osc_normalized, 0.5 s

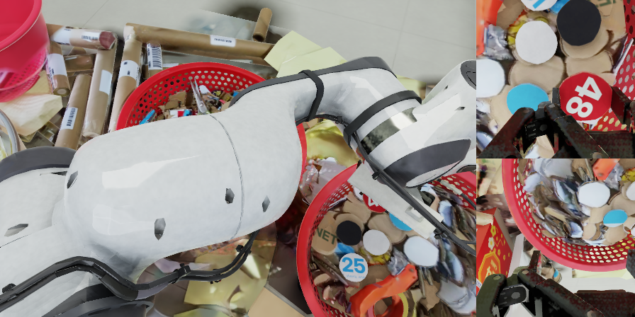R 351 -363 407, 51 1 -86, 1 100 2, 88. L 482 -177 265, -1 0 -100, 38 92 0, 55. Camera 157 5 876, 46 17 -87, 33 -94 0

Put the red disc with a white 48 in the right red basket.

[0.000, 0.000, 0.000, 0.000, 0.000, 0.000, -1.00, -0.016, -0.041, -0.094, -0.001, 0.003, 0.043, -0.02]
